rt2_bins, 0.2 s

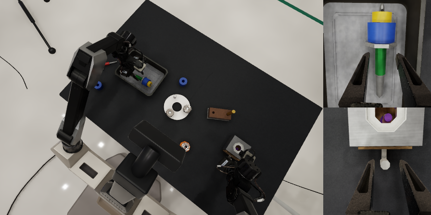R 343 -326 65, 52 -2 -86, -2 -100 1, 34. L 419 275 70, 2 -53 -85, -100 -3 -1, 33. Camera 208 -21 855, 18 13 -98, 59 -80 0

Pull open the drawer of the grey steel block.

0 127 128 114 131 128 128 169 128 128 128 128 128 128 167
